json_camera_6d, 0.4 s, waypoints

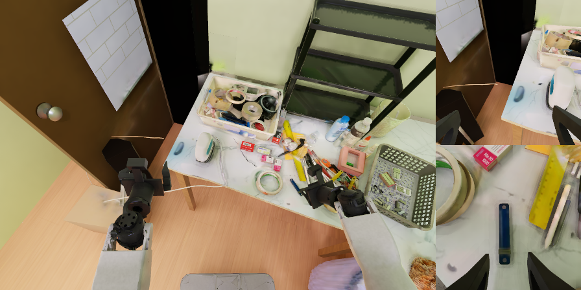R 337 168 818, -24 -1 97, 91 -35 22, 35. L -203 62 652, -3 -63 78, 100 1 4, 89. Base. Camera 835, 1 -53 -85
{"right": {"position": [0.337, 0.168, 0.818], "rotation": [-0.334, -0.938, -0.090, 0.912, -0.346, 0.222], "gripper": 0.035}, "left": {"position": [-0.203, 0.062, 0.652], "rotation": [0.032, -0.779, -0.626, 0.999, 0.007, 0.043], "gripper": 0.089}, "base": [0.000, 0.000, 0.000]}

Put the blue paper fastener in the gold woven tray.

{"right": {"position": [0.320, 0.173, 0.863], "rotation": [-0.356, -0.930, -0.097, 0.899, -0.369, 0.235], "gripper": 0.036}, "left": {"position": [-0.203, 0.062, 0.652], "rotation": [0.032, -0.779, -0.626, 0.999, 0.007, 0.043], "gripper": 0.089}, "base": [0.000, 0.000, 0.000]}
